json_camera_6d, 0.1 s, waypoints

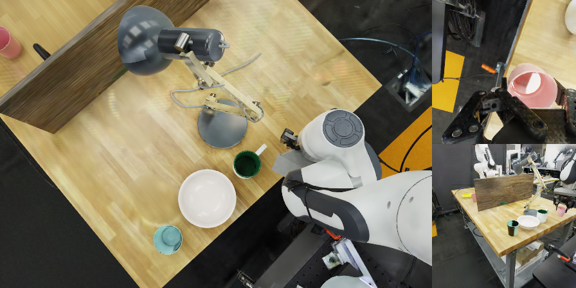R 224 21 986, 0 15 99, -86 -50 8, 63. Camera 1064, 0 -14 -99
{"arm": {"position": [0.224, 0.021, 0.986], "rotation": [-0.505, 0.854, -0.126, -0.863, -0.499, 0.077], "gripper": 0.063}}

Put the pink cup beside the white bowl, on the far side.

{"arm": {"position": [0.214, 0.022, 0.940], "rotation": [-0.511, 0.852, -0.115, -0.859, -0.505, 0.080], "gripper": 0.023}}
